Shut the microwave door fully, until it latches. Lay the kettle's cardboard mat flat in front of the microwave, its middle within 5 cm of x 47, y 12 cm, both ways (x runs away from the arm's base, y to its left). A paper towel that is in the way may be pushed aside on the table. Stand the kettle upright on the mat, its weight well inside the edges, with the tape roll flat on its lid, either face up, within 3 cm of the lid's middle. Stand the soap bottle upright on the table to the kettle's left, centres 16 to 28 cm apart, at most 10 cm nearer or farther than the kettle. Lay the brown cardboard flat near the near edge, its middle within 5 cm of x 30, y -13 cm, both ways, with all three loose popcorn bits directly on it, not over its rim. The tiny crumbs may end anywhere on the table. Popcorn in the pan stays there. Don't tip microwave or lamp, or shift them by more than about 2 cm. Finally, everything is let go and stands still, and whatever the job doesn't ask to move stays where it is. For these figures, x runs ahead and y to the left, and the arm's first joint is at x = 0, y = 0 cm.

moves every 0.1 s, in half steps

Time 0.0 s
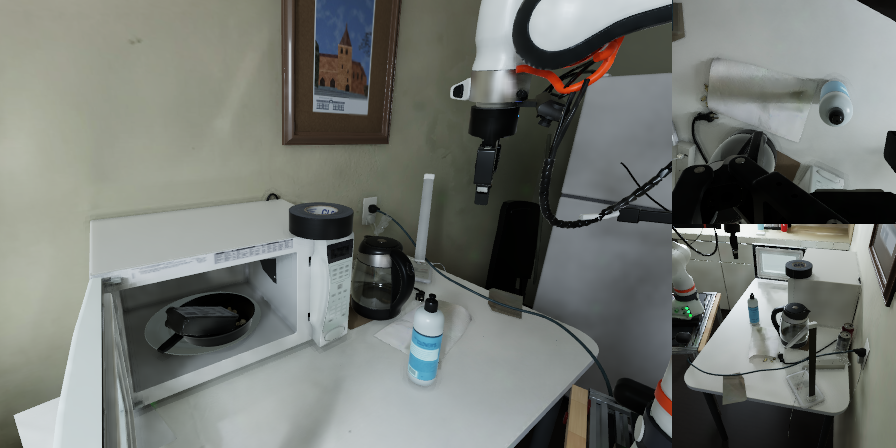C518 R570534399511598514454518413088e649469304

R490526501498506502500
R478552503496512504500
R466576504493518508491
R458592505493520510491
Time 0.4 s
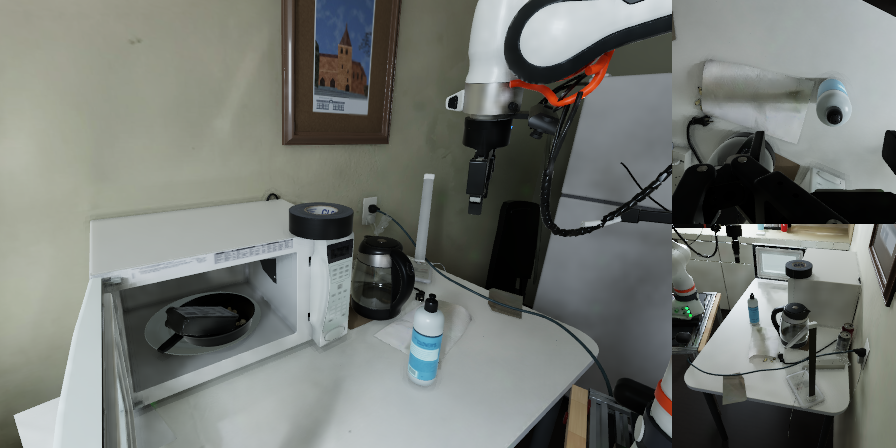C518 R567541399510599512450516415082e647468306

R460590505493522510493
R461590508491522509495
R461590508491524509495
R463584510491522511495
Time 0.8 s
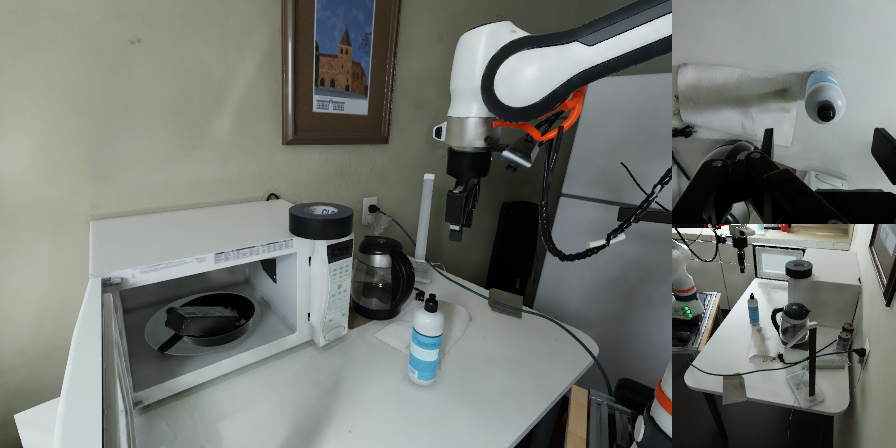C518 R561554399508599508442511419074e642465311

R463588510493524512494
R465586510493524510494
R467582510493522510495
R475560508493518508500
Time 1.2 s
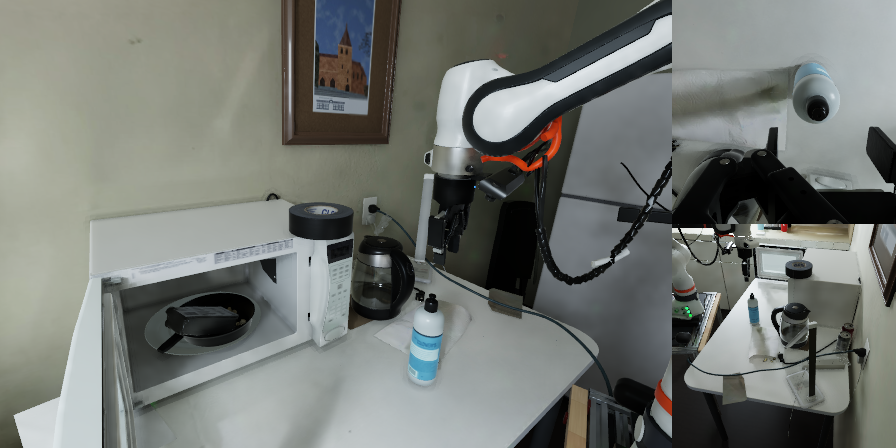C518 R556566399505600504434506425068e635463316

R479550509495516508495
R481542509495514508495
R484538507497514508500
R486534505498512506500
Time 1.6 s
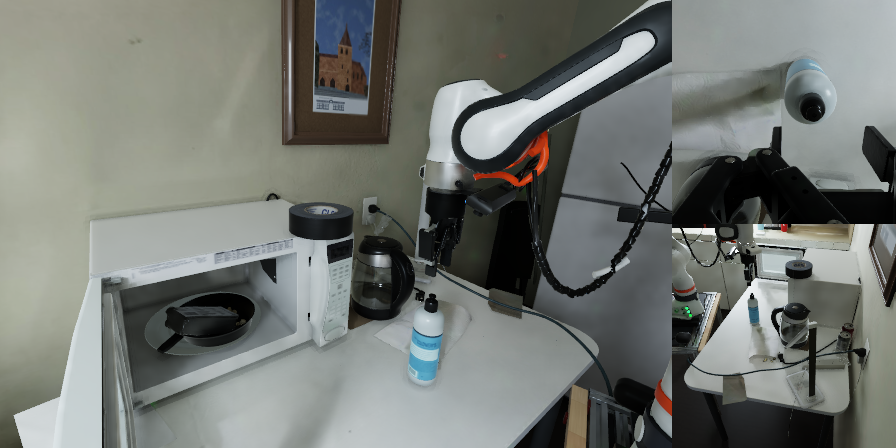C518 R553573400503600502430503428062e631461320

R488530505498512506500
R490524505498510504500
R490522505498510504500
R490520505498508506500
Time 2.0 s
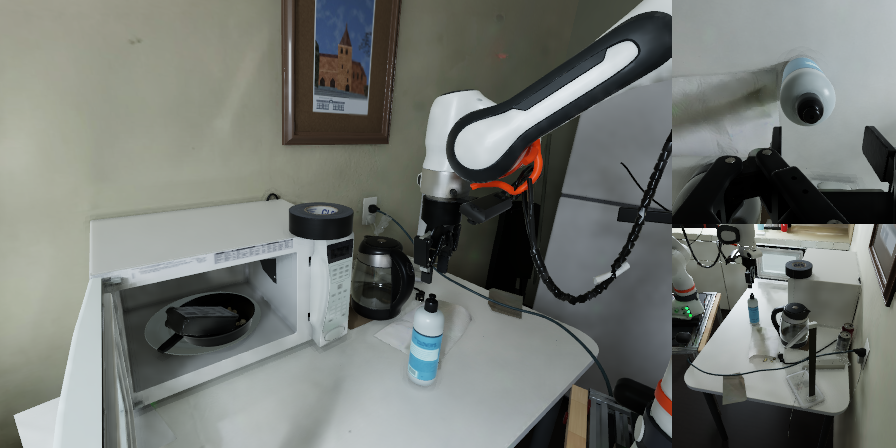C518 R552576400502600501428502431062e629461322

R490520505498508506500
R492518503498508506500
R496512504500506504500
R498508504500506504500
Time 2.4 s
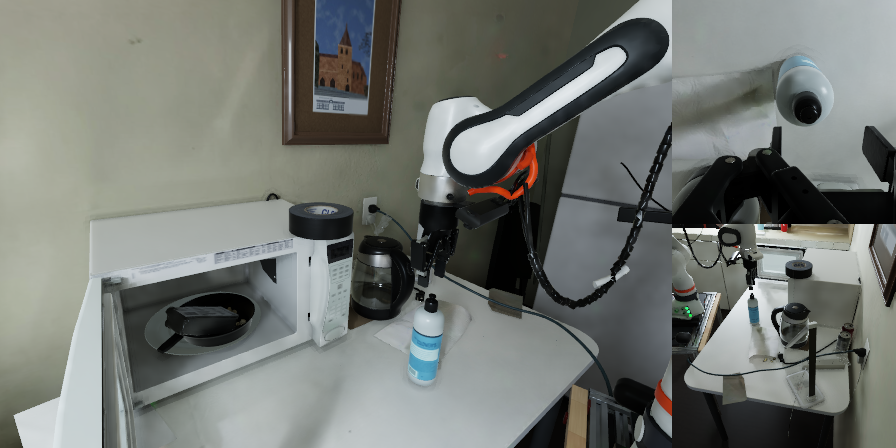C518 R551579400501600500427501432062e627461324

R498504504
hold
hold
R502524502500504504493
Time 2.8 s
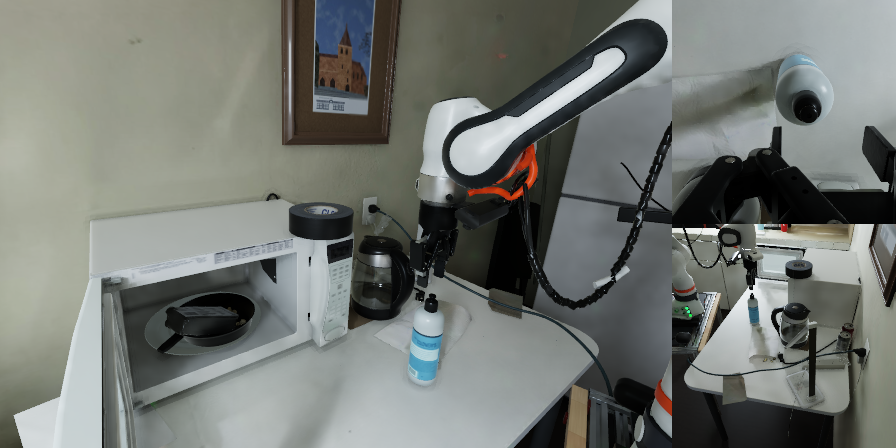C518 R551579401501600500426501432062e627461324

R506546502500504502493
R508562501500502500490
R508566501500502500495
R506562502500500500491
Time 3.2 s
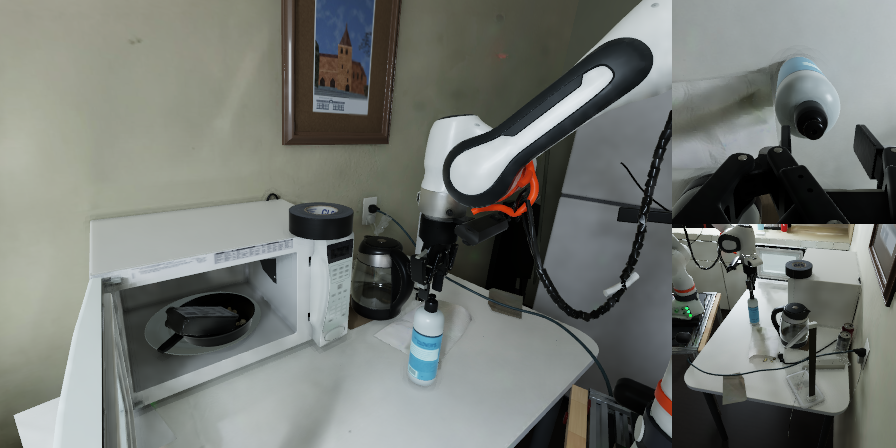C518 R552587400500600500426500433051e624461327

R504556504
R504546504500500500495
R502536504
R502522504500500500460
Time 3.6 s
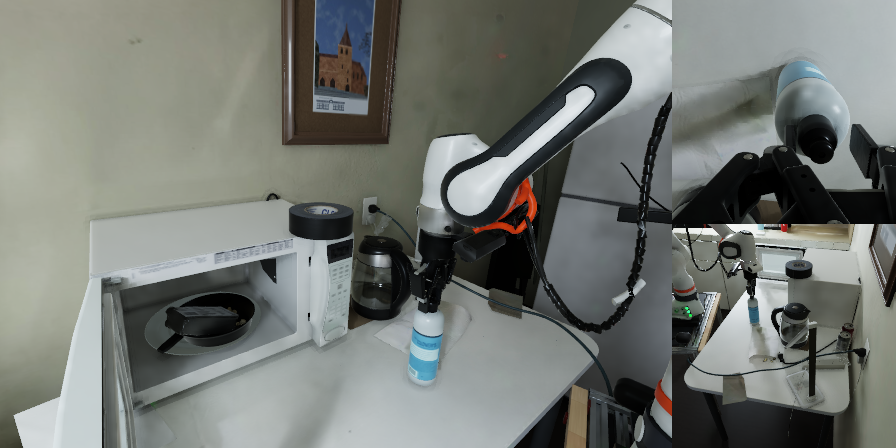C518 R552594400500600500426500433044e620460330

R502512504500500500460
R502504504500500500460
R504506498500500500468
R502508496498498498473
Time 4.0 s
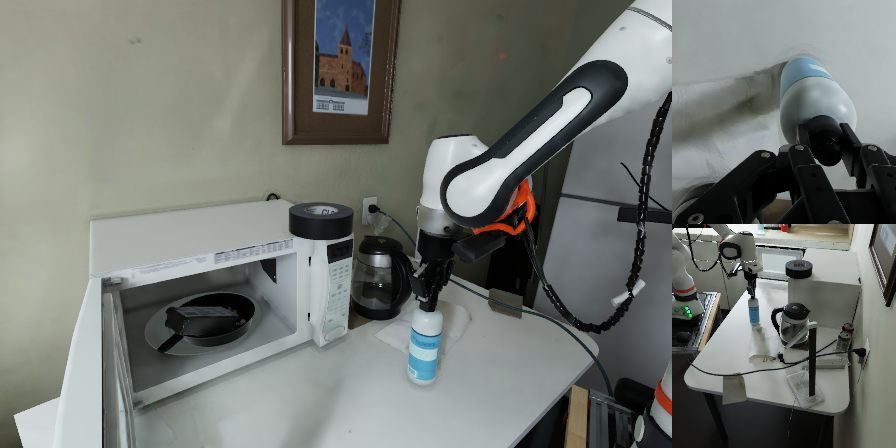C518 R552594402499600500425500434028e620461331

R502508496498498498473
R502508496498498498473
R502508496
R502508496
R502508496
R502508496
R502494496
R502482496
R502466496
R502452496
R502452496
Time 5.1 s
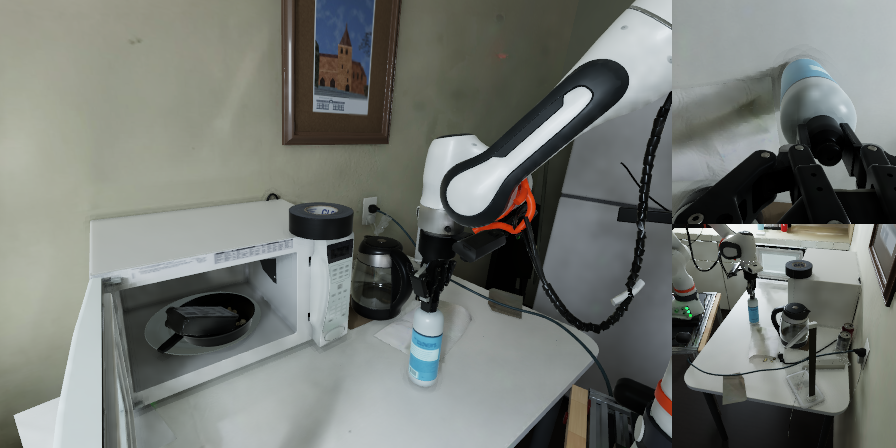C518 R552593401501600499425500434028e620460331

R498452500
R496458502
R496462502
R496464502
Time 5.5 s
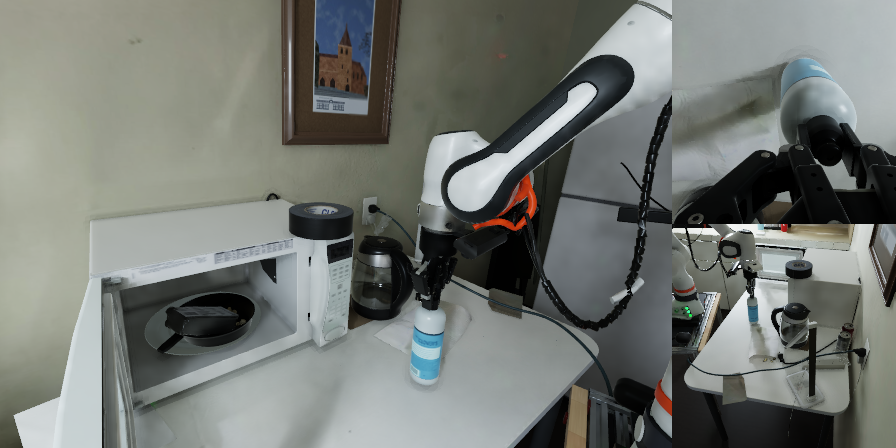C518 R553592401501600499425500434028e621460330

R496464502
R496468502
R496476502
R498488500
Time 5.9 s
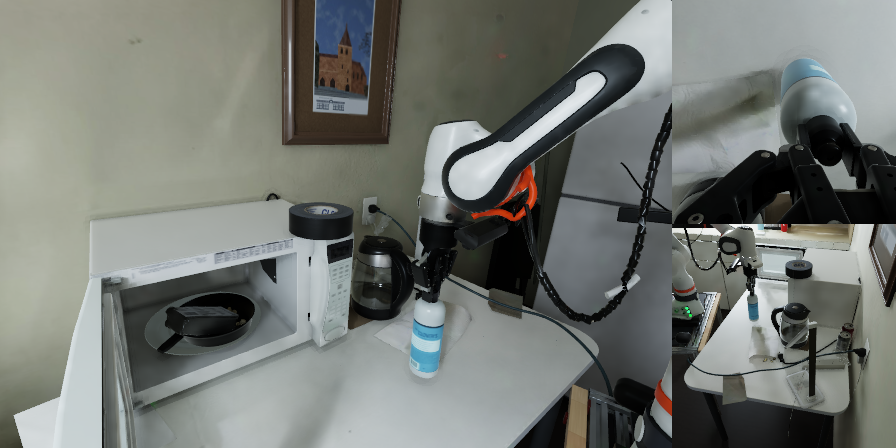C518 R552588401500600500425500434028e623460328

hold
R500506500
R500508500
R500508500
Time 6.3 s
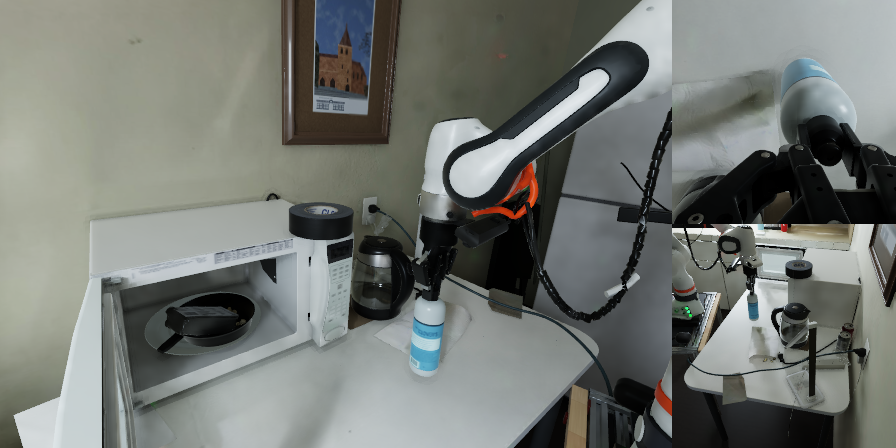C518 R552587401500600500426500433028e624460327

R500508500
R486508473
R471506448
R473506448
R466504434
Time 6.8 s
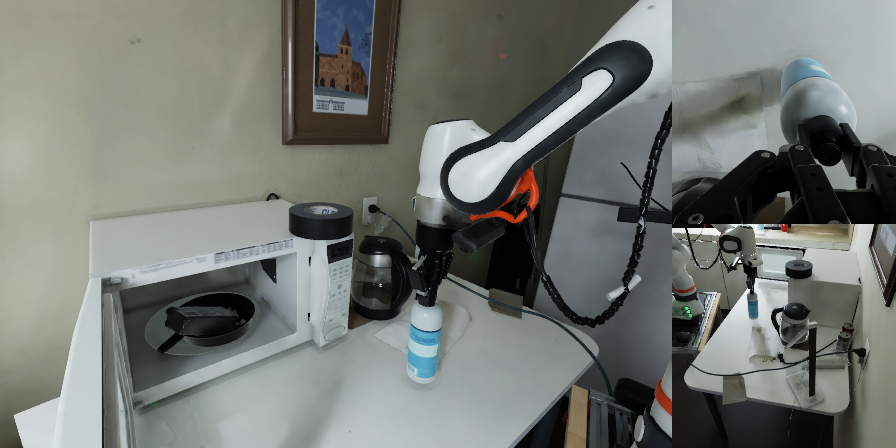C518 R549588396501600500427501431028e623460327

R465500426500506502490
R461498417500508504490
R460494409502508504490
R460494407502508504490
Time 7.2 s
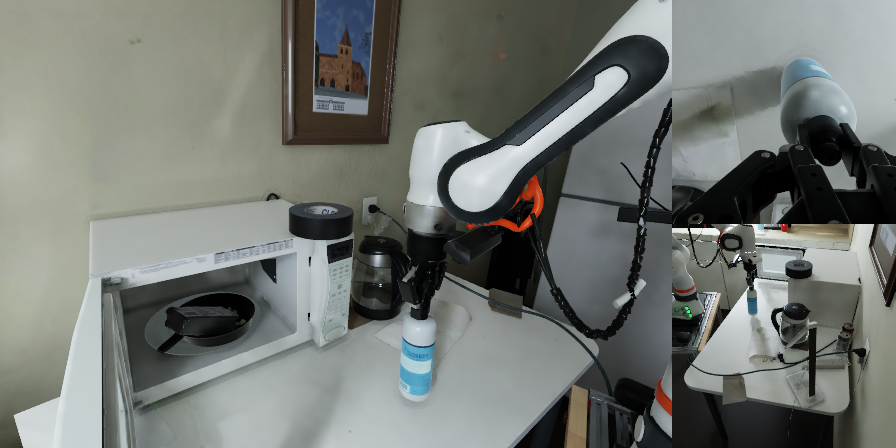C518 R542589384502600499428501431028e623460325

R462492407502506504490
R462494407502506504490
R462494409502508504490
R464494411502508502490
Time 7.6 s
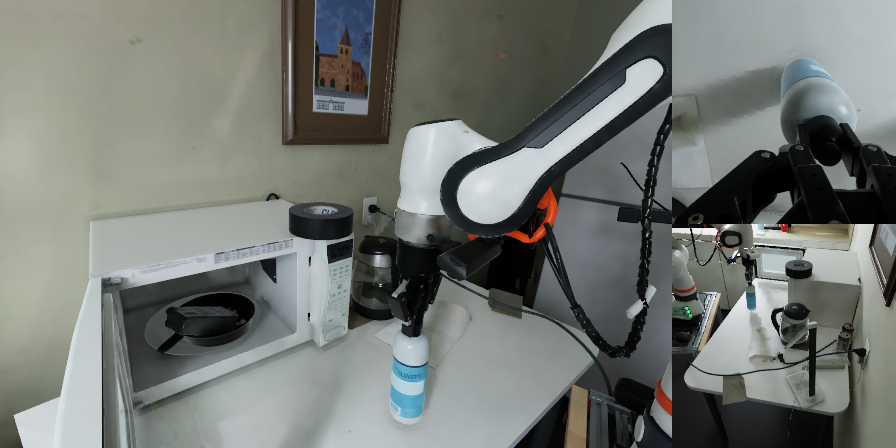C518 R535588371501600499428501431028e624461323

R464494411502508502490
R462494411500508502490
R462494411500508504490
R459494413500508504490
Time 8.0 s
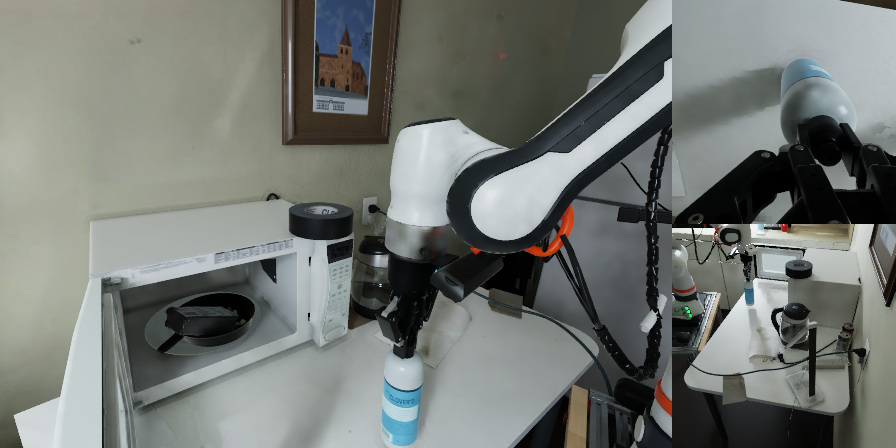C518 R529588357501600500428501431028e623461321

R455494415500508502490
R451494417500508502490
R447494416500508502490
R445498414498508502490
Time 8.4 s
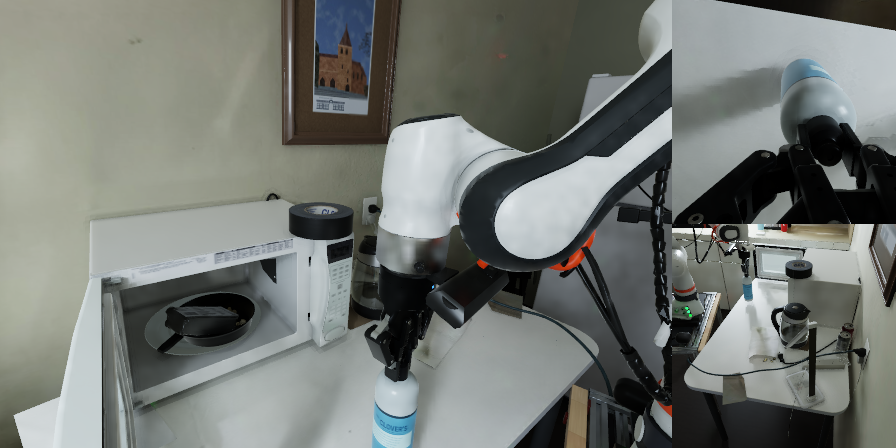C518 R523587345500600501428501431028e622461320

R443500414498508502490
R445508418498508500490
R450512429498508500490
R456514439496506500490
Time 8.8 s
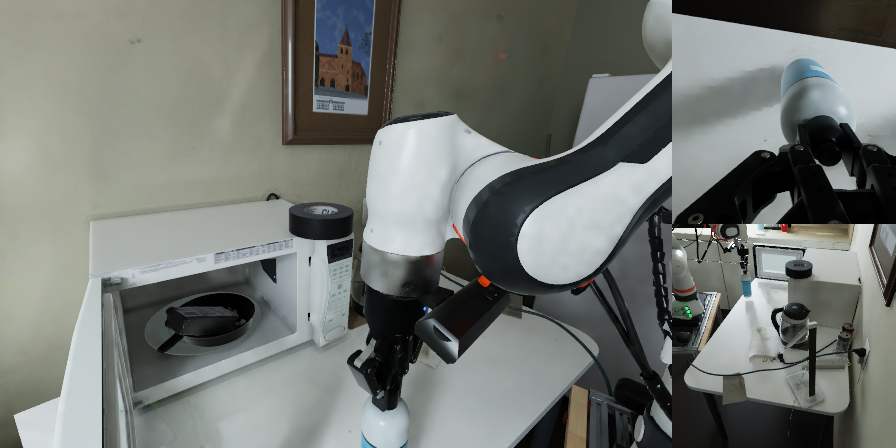C518 R518588333501600501428501431028e619461320

R459516453498506500490
R466512466498506502490
R469518478498508502490
R475520486500506502490
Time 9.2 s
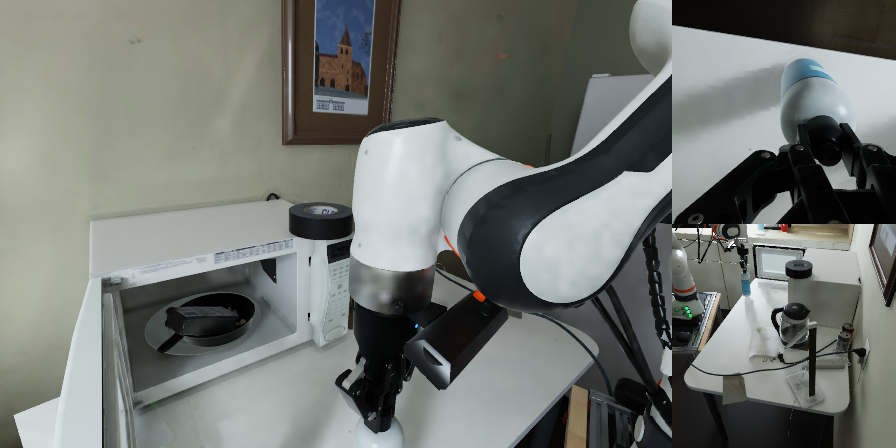C518 R515590327501600500427501431028e615461321

R479522491500506504490
R480524493500506504490
R480524495502506504490
R482524495502506502490
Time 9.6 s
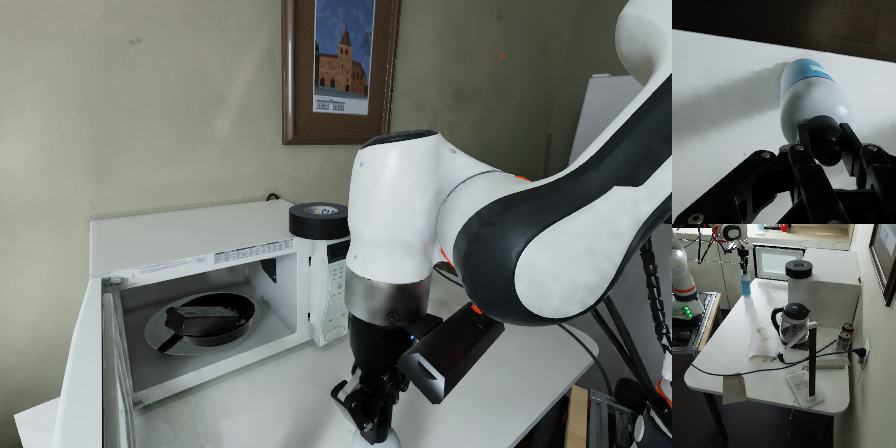C518 R514592326501600499427500432028e612461322

R484522497502506502490
R484514497502506502528
R484508499502504504528
R486510501502504504528
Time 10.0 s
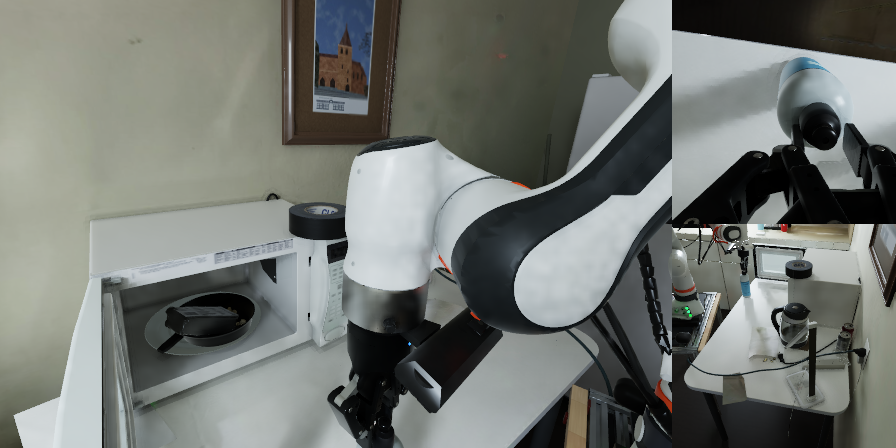C518 R513593325501600499427500432040e610461323

R488510501502504502520
R492512501502504502510
R494512500
R496510500
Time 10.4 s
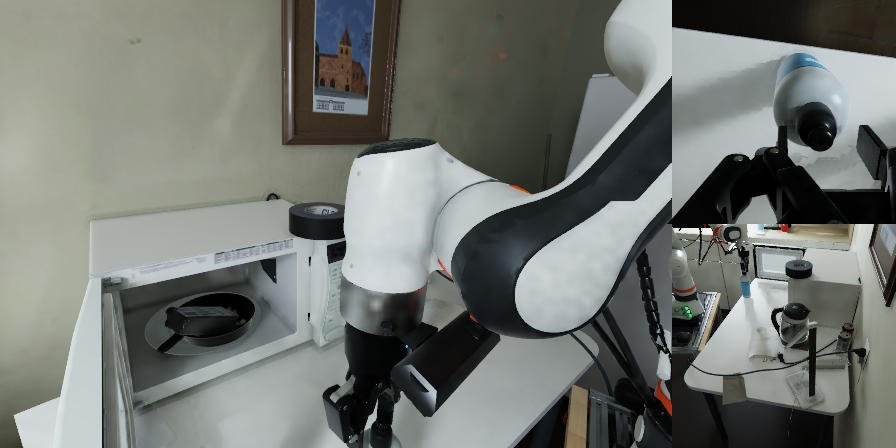C518 R512594326500600500426500433055e610461323

R498506500
hold
hold
hold
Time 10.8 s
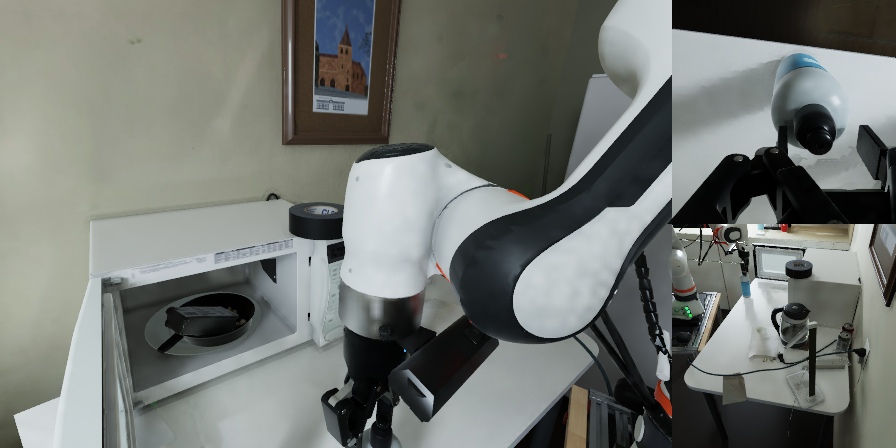C518 R512595325500600500426500433055e609461323

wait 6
R502466502
R500434502
R488400499
R480376495
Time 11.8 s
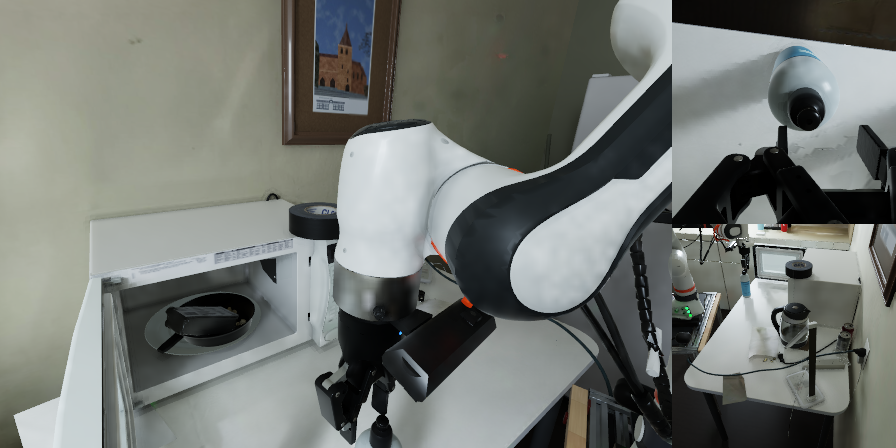C518 R510587326500600501426501433055e611461322

R459388487500502502489
R443412480500502502489
R431438476502504502491
R447466479
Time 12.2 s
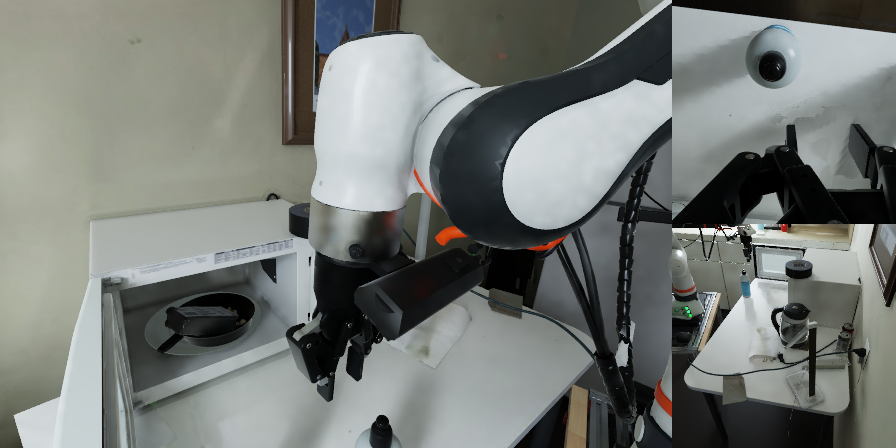C518 R501573324496600504425499434044e614461321

R439476480502504498490
R429482481502504498490
R415478481502504498492
R431484484
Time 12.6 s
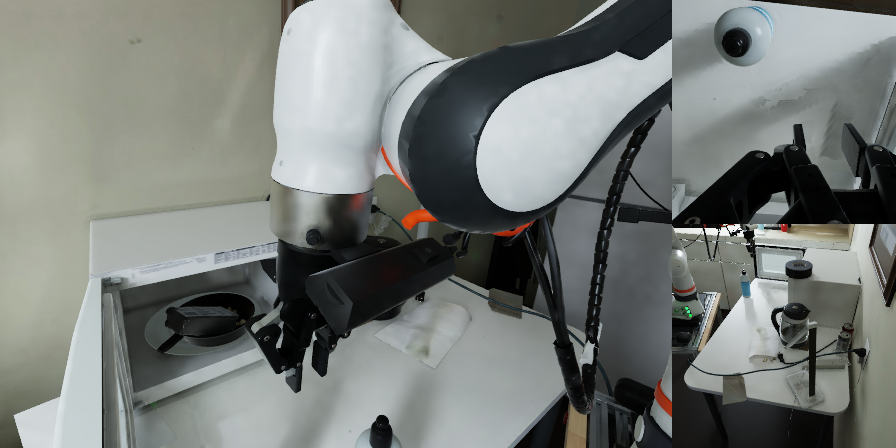C518 R491569322493600506424499435033e608461323

R427484483500504496491
R423482483502504496491
R413476480502504498493
R429482481
